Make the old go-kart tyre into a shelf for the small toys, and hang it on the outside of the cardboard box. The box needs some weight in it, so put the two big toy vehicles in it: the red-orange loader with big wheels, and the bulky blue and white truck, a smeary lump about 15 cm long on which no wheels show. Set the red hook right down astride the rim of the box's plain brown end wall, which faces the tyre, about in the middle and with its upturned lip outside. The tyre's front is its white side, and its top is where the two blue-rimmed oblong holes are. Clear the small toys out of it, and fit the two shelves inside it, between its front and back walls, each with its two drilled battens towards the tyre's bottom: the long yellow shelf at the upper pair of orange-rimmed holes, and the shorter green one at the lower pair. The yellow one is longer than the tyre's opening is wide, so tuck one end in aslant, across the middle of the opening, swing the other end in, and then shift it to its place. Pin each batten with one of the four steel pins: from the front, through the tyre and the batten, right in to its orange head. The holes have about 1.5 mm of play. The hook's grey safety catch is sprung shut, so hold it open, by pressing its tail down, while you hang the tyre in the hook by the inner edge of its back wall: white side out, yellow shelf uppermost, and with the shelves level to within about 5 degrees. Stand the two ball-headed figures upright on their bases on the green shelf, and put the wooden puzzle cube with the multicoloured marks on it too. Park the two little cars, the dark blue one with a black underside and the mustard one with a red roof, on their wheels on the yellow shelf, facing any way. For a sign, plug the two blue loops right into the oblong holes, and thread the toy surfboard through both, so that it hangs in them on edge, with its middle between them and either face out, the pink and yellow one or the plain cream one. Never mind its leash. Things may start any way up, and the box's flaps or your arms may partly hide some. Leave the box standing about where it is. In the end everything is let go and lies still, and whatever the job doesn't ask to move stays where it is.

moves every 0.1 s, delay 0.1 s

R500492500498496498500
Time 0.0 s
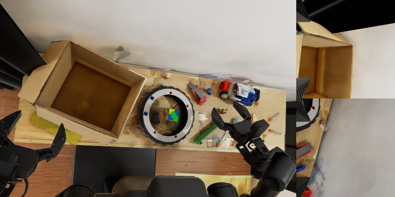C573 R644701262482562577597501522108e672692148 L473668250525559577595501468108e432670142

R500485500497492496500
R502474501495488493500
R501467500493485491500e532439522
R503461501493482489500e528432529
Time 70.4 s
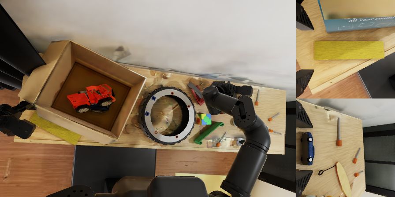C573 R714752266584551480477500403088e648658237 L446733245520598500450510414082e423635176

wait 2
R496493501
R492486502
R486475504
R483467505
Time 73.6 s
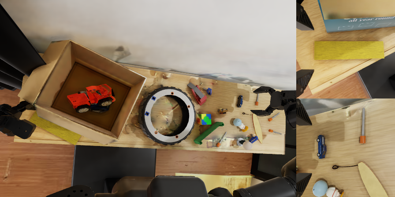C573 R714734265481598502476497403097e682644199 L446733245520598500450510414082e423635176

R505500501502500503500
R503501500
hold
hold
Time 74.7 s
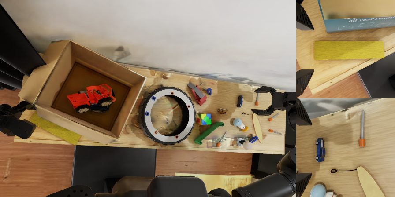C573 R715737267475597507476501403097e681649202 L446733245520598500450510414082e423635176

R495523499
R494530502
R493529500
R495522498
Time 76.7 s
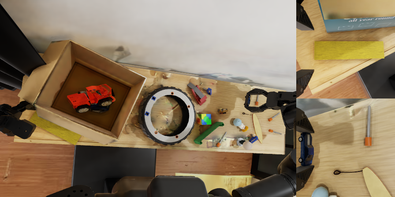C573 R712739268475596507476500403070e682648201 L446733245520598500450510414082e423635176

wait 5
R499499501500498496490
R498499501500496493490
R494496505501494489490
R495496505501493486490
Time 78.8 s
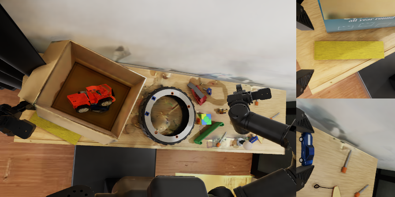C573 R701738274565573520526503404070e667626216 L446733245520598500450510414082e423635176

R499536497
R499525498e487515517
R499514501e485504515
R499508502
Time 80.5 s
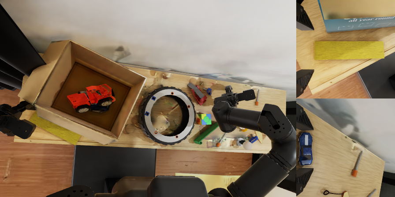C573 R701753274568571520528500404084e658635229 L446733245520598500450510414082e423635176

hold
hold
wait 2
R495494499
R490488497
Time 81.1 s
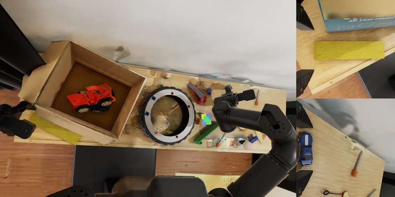C573 R700752273568571520528500404088e657634229 L446733245520598500450510414082e423635176

R483477496
R478471494
R474466494
R472465494
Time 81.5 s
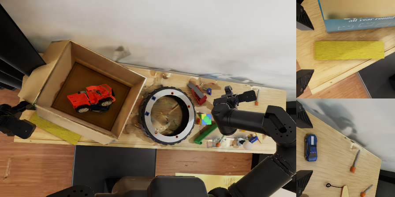C573 R693743271568571519528499404088e656627228 L446733245520598500450510414082e423635176

R482478498
R493492502
hold
hold
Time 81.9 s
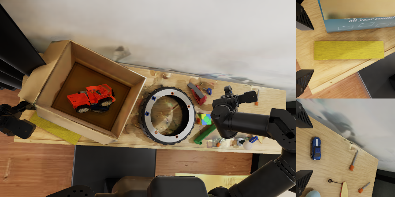C573 R688736270568571520529500404088e654621227 L446733245520598500450510414082e423635176

R497498500501502502482
R495496500501505503482
R492494500502508505486
R490493502503509506495
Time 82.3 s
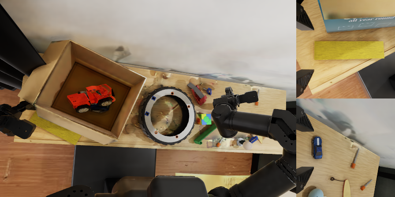C573 R687735269567573517524501403074e655620226 L446733245520598500450510414082e423635176

R487491503504513508500
R483489503504516510500
R480488505505517511500
R478488505505518512500
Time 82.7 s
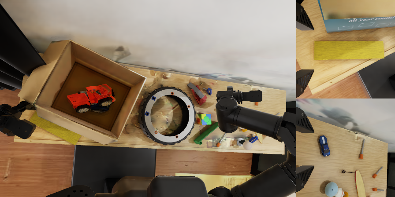C573 R682733269561579508506505400071e657619223 L446733245520598500450510414082e423635176

R476489504505520513500
R474490505506520513500
R471493505506520513500
R469495503505521513500
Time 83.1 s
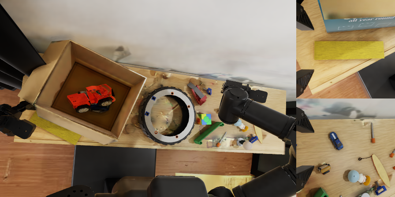C573 R673728269547588498477511403071e661620220 L446733245520598500450510414082e423635176

R467497503505521513500e501508504
R466499504505520513500e499508505
R467498506505520512500
R467500504505521513500
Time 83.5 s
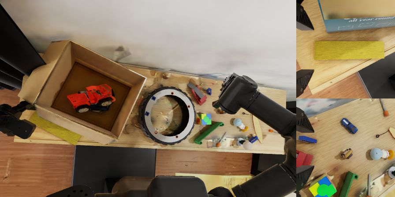C573 R659727269529596492447509416071e662624221 L446733245520598500450510414082e423635176

R475501503504519512500
R485500502503516511500e505503496
R492500501502512508500e502494495
R499498503502508504500
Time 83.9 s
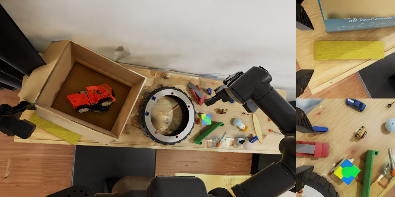C573 R648727270508599492424501435071e665630221 L446733245520598500450510414082e423635176

R499499502502505502500
R499500501501503501500
Re496490499
Re496490500
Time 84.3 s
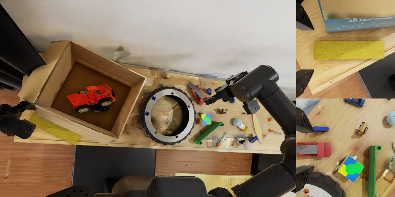C573 R647727271505600494420500440071e666629220 L446733245520598500450510414082e423635176

R504498500
hold
hold
hold
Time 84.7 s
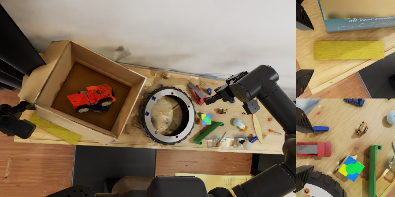C573 R647727271505600494420500440071e665627220 L446733245520598500450510414082e423635176

hold
R501515499
R502529497
R501524495
R501521496499499500500e498501503
R500521499e496499504
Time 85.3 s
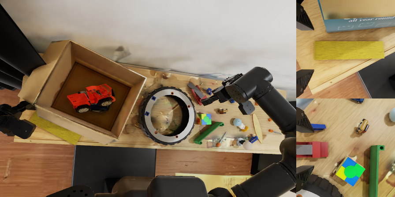C573 R648734270505600493420500440071e666630221 L446733245520598500450510414082e423635176

R503521496
R501515497
R500512498
R500511499
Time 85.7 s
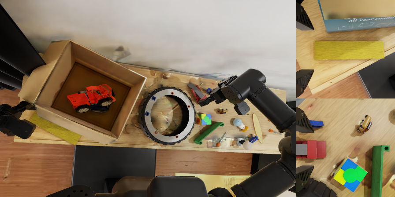C573 R648742269505600494421500439071e665631222 L446733245520598500450510414082e423635176

R501510499
R500508499
R500506500e497497502
R500506500e497497502
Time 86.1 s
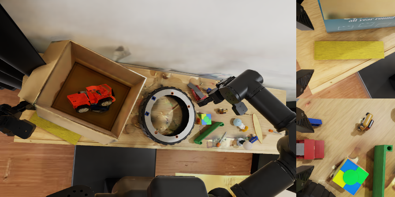C573 R648746269505600494421500439071e665633223 L446733245520598500450510414082e423635176

R502504500
R501505500
R500506500
R501504500
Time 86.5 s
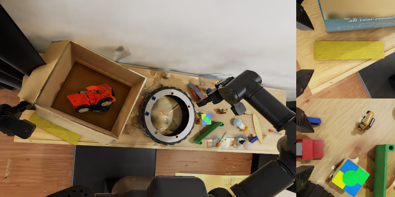C573 R648747269505600494421500439071e664632223 L446733245520598500450510414082e423635176

R500502501500500500460
R500501501500500500460
R500501501500500500460
R500500501500500500460
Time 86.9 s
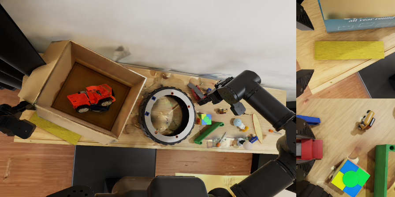C573 R648748269505600493420500439044e664633223 L446733245520598500450510414082e423635176

R500500501501500500460
R500500500501500500460
hold
hold
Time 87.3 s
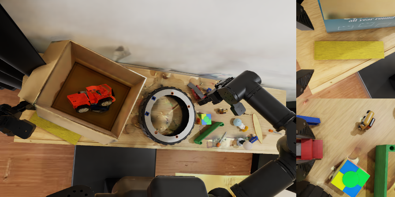C573 R649748269505600494420500439044e664633223 L446733245520598500450510414082e423635176

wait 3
R499486501
R499471501
R499462503
R499461503
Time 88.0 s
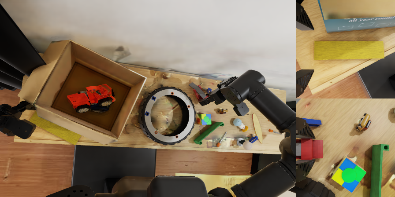C573 R648741268505600493420500440044e664630222 L446733245520598500450510414082e423635176

R500476503
R500492503
hold
hold
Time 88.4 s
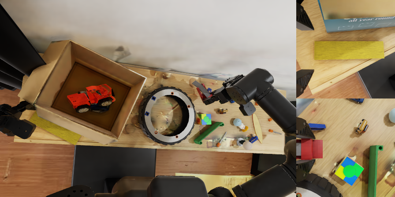C573 R648733269505600494420500439044e664626220 L446733245520598500450510414082e423635176

R501491500
R501483500500500501490
R501471502501499502490
R500464502
R498452502504498503490e501471478
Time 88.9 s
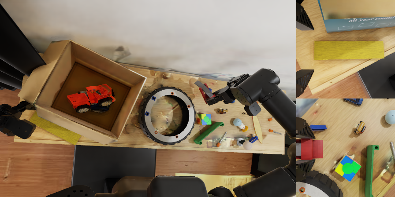C573 R648725268503600494421499439044e665622216 L446733245520598500450510414082e423635176

R495444503507497506490e504468469
R481448501510496509490
R465456497511496511490
R448464494511495513490
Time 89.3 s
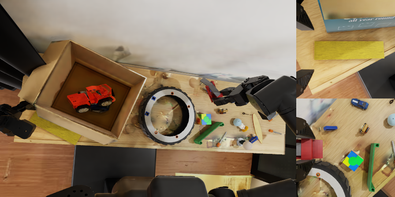C573 R642706268493600503424496435044e668613206 L446733245520598500450510414082e423635176

R441467494512494513490e508494476
R437472492511494513490e507496479
R437475492511494513490
R435478491512494514490
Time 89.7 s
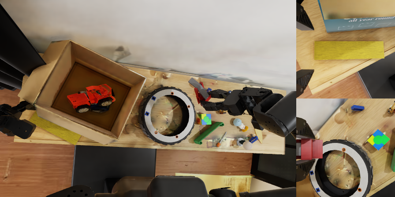C573 R617694265473595517430493429044e672612197 L446733245520598500450510414082e423635176

R435479490512494514490
R435479490512493514490
R435479490513493515490e512520498
R436479489513493517490e513526501
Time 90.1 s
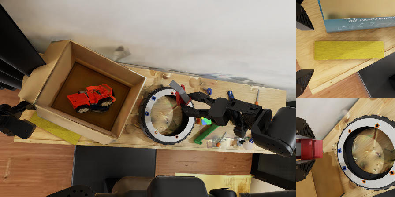C573 R590685261452583530438492422044e675615192 L446733245520598500450510414082e423635176

R435479487513492518490
R441482488513492517490
R446484488512493515490
R453487490511494514490
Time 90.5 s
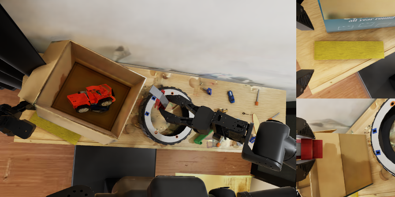C573 R567677258433564538447494415044e679622193 L446733245520598500450510414082e423635176

R458488490510493513490e501517514
R466491491508495511490e501517515
R471493493506496510490
R480496494504496507490
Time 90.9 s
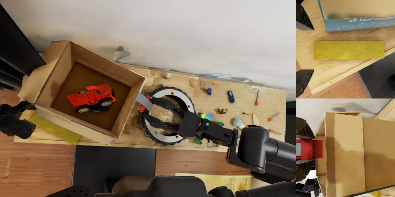C573 R549671255418541540455499411044e679628198 L446733245520598500450510414082e423635176

R486498496503497505490
R492499498502499503490
R496501498
R498500499
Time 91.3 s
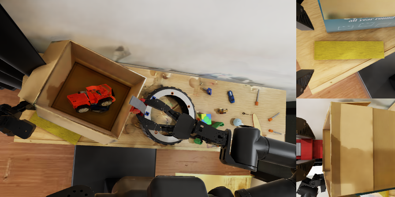C573 R544669254415534540458500409044e679630201 L446733245520598500450510414082e423635176

hold
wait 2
R499507500
R499515501
R500518500
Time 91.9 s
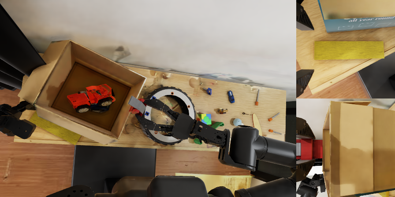C573 R543670254415534540458500409044e678630201 L446733245520598500450510414082e423635176

R500515499
R500513499
R500514499
R501517499
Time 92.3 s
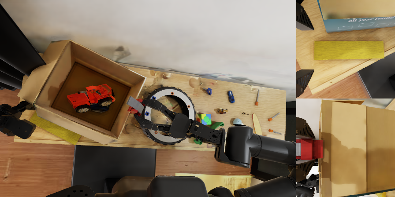C573 R543675254415534540458500409044e678632203 L446733245520598500450510414082e423635176

R501519498
R500515498
R500507499e501508502
R500506499e501508501
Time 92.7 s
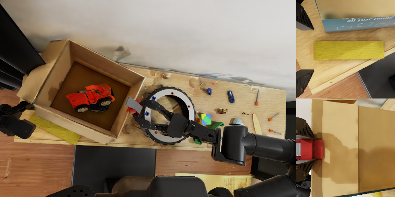C573 R543681254415534539458500409044e678635204 L446733245520598500450510414082e423635176

R500505501
R500507501
R501506501
R501506500
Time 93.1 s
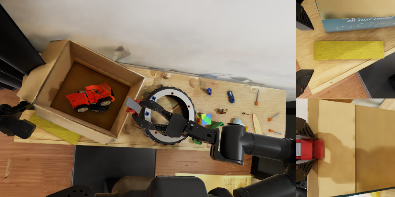C573 R543684253415534539458500409044e678637205 L446733245520598500450510414082e423635176

R500506501
R500505501
R500503500
hold
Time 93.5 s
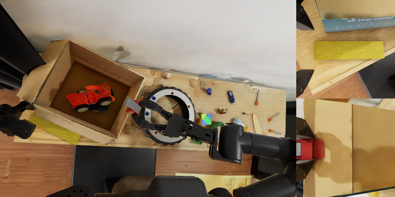C573 R543685253415534539458500409044e678638206 L446733245520598500450510414082e423635176

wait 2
R500502500
R501503500
R501503500
R500502501
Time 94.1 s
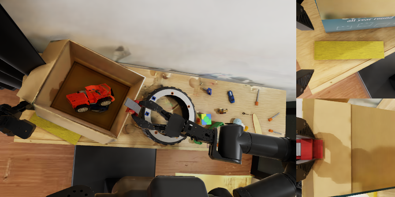C573 R543686253415534539458500409044e678638206 L446733245520598500450510414082e423635176

R500502501
R501503501
R501503501
R501503501
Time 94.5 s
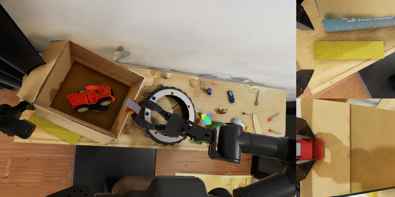C573 R543687253415534539458500409044e678638206 L446733245520598500450510414082e423635176

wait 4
R500500500
hold
hold
hold
R500500500500500500526
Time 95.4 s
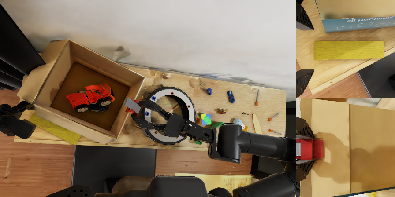C573 R543687253415534539458500409044e678639206 L446733245520598500450510414082e423635176

R500500500500500500526
R500500500500500500523
R500500500500500500510
hold
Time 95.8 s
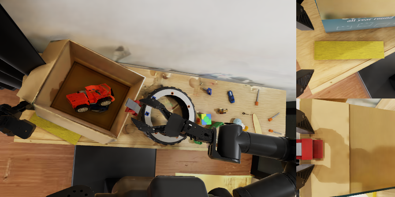C573 R543687254415534539458500409067e678639206 L446733245520598500450510414082e423635176

hold
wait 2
R506496497
R513492494
R520487490
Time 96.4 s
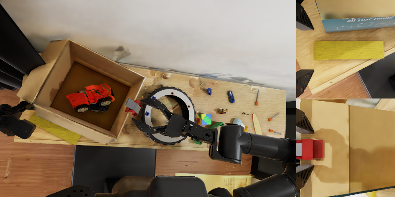C573 R544687253415535539458499409068e679639205 L446733245520598500450510414082e423635176

R522485490
R519485492
R516487494
R513489494
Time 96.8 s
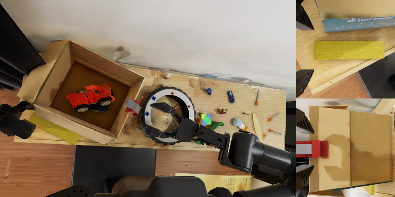C573 R552683249415535539458499409068e685643191 L446733245520598500450510414082e423635176

R510490495
R508492496
R507494497
R505495497
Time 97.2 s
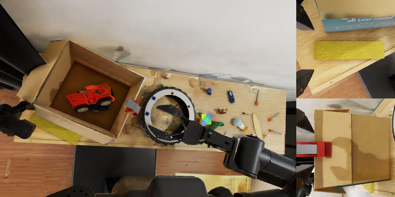C573 R557680247415535539458499409068e687647183 L446733245520598500450510414082e423635176

R504495497
R504496497
R504496498
R503496497
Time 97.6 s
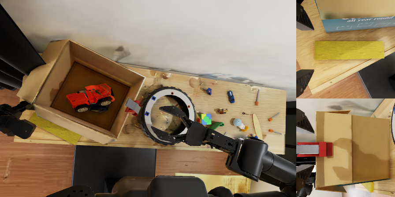C573 R559678246415535540458499409068e688649179 L446733245520598500450510414082e423635176

R502496498
R501498498
hold
hold
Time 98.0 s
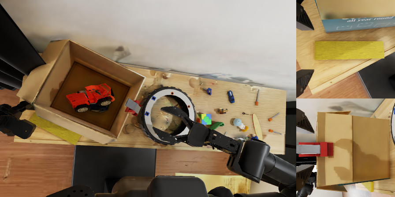C573 R560678246415534540458499409068e688650178 L446733245520598500450510414082e423635176

hold
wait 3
R507498500495501500460 L502515500
R514496501489502501460 L505530500501499500500
R515493504490503501466 L506531497
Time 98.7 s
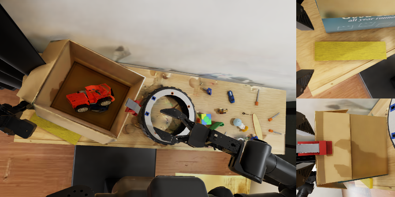C573 R562678245415537537458494410050e688650177 L446737245520598501451511414082e423636177

R517494504489503501485 L506529496
R518494503487503501495 L506528498
R514494505490503500500 L505522497
R514494504491503500500 L503515498e500502509
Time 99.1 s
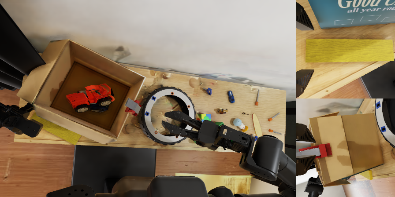C573 R568676245416542534454478414027e688650176 L449748245520598501451511414082e422640180

R515495502489503500500 L502513499e500501508
R514495503490503501500 L501511499
R508497503495502501500 L501506500
R506498502496501500500 L500503500499499500460
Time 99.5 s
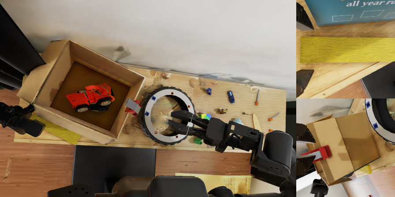C573 R574675246417546530452466419027e688649176 L450752244520598501451511414082e422641182

R507497501494501500500 L500502500499500500460
R507497502495501500500 L500501500500500500460
R506498502496501500500 L500500500500500500460
R505498501496501501500 L500500499500500500460
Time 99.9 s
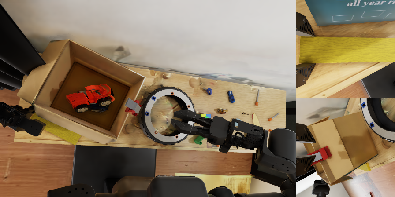C573 R576674246417548528451460422027e688648177 L450753245520598501451511413056e422642183

R505498502496501501500 L500500499500500500460
R505498501496501500500 L500500499500500500460
R504498501496501500500
R502499502
